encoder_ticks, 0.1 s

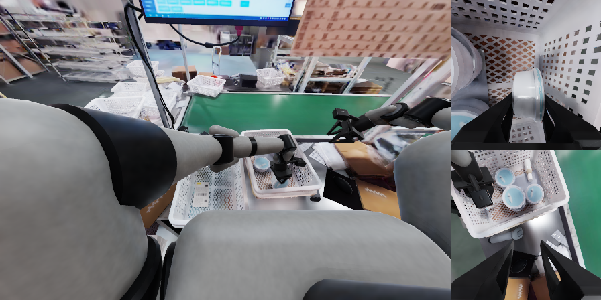R joints -32 90 -29 -96 27 0 -65, 494 -420 313, 26 39 -88, 94 -30 14, 47. L joints -47 -21 -77 -56 30 59 -30, 395 -228 117, -14 -28 -95, -98 -11 18, 40. Torso joints 709. Base. Camera 64 62 678, 69 -1 -73, 0 -100 2
1683,3068,1717,957,2353,2044,1307,47,1515,1813,1176,1416,2389,2724,1709,40,709,0,0,2048

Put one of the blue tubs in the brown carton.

1683,3068,1717,957,2353,2044,1307,48,1501,1834,1180,1380,2408,2741,1709,32,709,0,0,2048
